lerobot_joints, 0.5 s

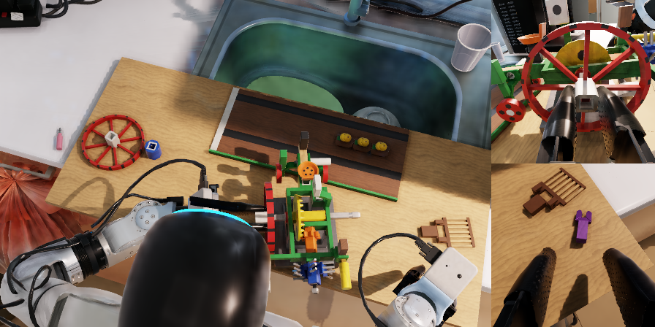R joints 37 -51 -18 -51 94 24 -66, 180 -295 59, 60 -43 -67, -58 -82 0, 44. L joints -22 52 -49 -11 -40 -17 -30, 228 -21 88, 20 -98 -1, -97 -20 -12, 18. Camera -90 -50 860, 47 8 -88, 16 -99 0
{"right_j1.pos": 36.9, "right_j2.pos": -50.9, "right_j3.pos": -17.6, "right_j4.pos": -51.1, "right_j5.pos": 94.4, "right_j6.pos": 24.1, "right_j7.pos": -66.0, "right_grip.pos": 57, "left_j1.pos": -22.2, "left_j2.pos": 51.7, "left_j3.pos": -49.3, "left_j4.pos": -10.6, "left_j5.pos": -40.1, "left_j6.pos": -16.7, "left_j7.pos": -30.2, "left_grip.pos": 23}

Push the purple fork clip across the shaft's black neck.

{"right_j1.pos": 36.9, "right_j2.pos": -50.9, "right_j3.pos": -17.6, "right_j4.pos": -51.1, "right_j5.pos": 94.4, "right_j6.pos": 24.1, "right_j7.pos": -66.0, "right_grip.pos": 57, "left_j1.pos": -24.1, "left_j2.pos": 48.6, "left_j3.pos": -50.5, "left_j4.pos": -10.3, "left_j5.pos": -38.8, "left_j6.pos": -14.4, "left_j7.pos": -28.2, "left_grip.pos": 0}
